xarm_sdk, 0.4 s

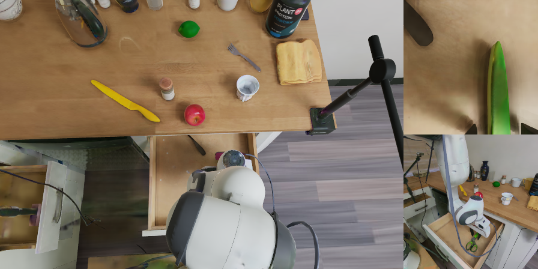R 392 -154 356, 1 -1 -100, -1 -100 1, 45. Camera 241 -32 1456, 30 -3 -95, -4 -100 2
arm.set_servo_cartesian([391.9, -154.4, 356.3, 179.7, -0.3, -0.4])
arm.set_gripper_position(479)

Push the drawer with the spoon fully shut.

arm.set_servo_cartesian([388.4, -153.1, 382.3, 180.2, 0.0, -0.2])
arm.set_gripper_position(491)
